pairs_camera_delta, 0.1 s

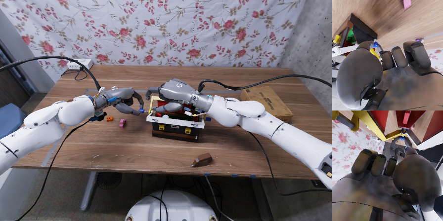R -56 -27 647, -72 34 61, 45 89 4, 31, tips -41 -141 236, -40 -181 236, -13 -138 139, 5 -143 129, 24 -149 124. L -105 0 708, 50 59 63, 3 -74 67, 12, tips -52 157 221, -52 177 222, -25 148 130, -6 153 123, 13 163 111. Camera 617, -1 -69 -73

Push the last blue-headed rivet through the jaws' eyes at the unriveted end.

R: position x=+0 y=+0 z=+0 rotation rx=+0.0 ry=+0.0 rz=+0.1 grip=+2 thumb thumb_x=+0 thumb_y=+0 thumb_z=+0 index index_x=+0 index_y=+1 index_z=+0 ring ring_x=+0 ring_y=+0 ring_z=+0 | L: position x=+6 y=+1 z=-1 rotation rx=+0.0 ry=+0.4 rz=-0.4 grip=-12 thumb thumb_x=+0 thumb_y=+0 thumb_z=+0
